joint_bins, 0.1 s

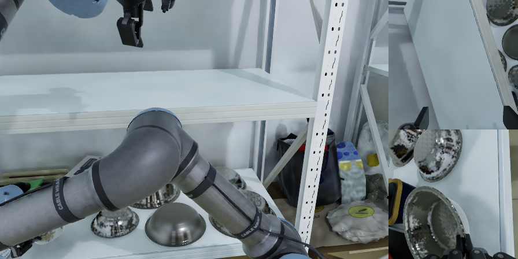R joints -7 -134 -69 -86 51 182, 390 384 91, 59 -34 -73, -79 -8 -61, 6. L joints -115 -58 -81 -82 101 91, 267 33 695, 75 -15 -64, -58 29 -76, 88. Camera -465 38 753, 92 -14 -37, -15 -99 0

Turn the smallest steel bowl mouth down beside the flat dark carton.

128 125 133 118 127 120 0 128 128 128 128 128 128 255
